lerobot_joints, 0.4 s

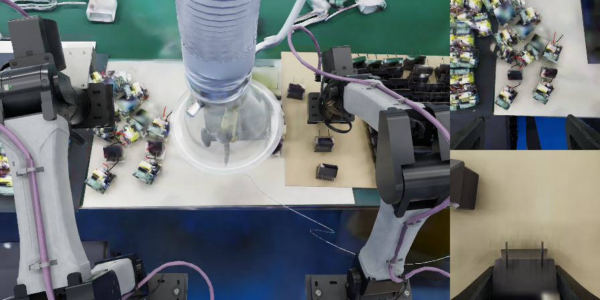R joints 7 111 68 -28 3 7, 413 -190 25, 33 -2 -94, -1 -100 2, 43. L joints 13 74 90 -80 4 9, 268 278 291, 43 2 -90, 5 -100 0, 60. Camera -86 44 909, 41 0 -91, 1 -100 0
{"right_j1.pos": 6.7, "right_j2.pos": 111.2, "right_j3.pos": 68.2, "right_j4.pos": -27.7, "right_j5.pos": 3.4, "right_j6.pos": 7.0, "right_grip.pos": 48, "left_j1.pos": 12.6, "left_j2.pos": 74.1, "left_j3.pos": 89.6, "left_j4.pos": -80.0, "left_j5.pos": 4.4, "left_j6.pos": 8.7, "left_grip.pos": 67}

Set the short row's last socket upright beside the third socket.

{"right_j1.pos": 6.8, "right_j2.pos": 108.1, "right_j3.pos": 71.9, "right_j4.pos": -34.6, "right_j5.pos": 2.6, "right_j6.pos": 6.2, "right_grip.pos": 62, "left_j1.pos": 19.8, "left_j2.pos": 84.5, "left_j3.pos": 86.8, "left_j4.pos": -82.8, "left_j5.pos": -2.8, "left_j6.pos": -18.3, "left_grip.pos": 66}
